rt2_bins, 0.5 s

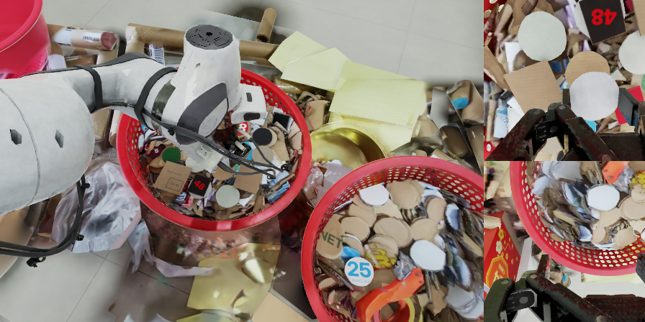R 351 -363 407, 51 1 -86, 1 100 2, 88. L 503 174 213, 0 -1 -100, 34 94 -1, 52. Camera 157 5 876, 46 17 -87, 33 -94 0

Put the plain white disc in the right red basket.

0 128 128 128 128 128 128 0 114 69 164 129 127 132 133
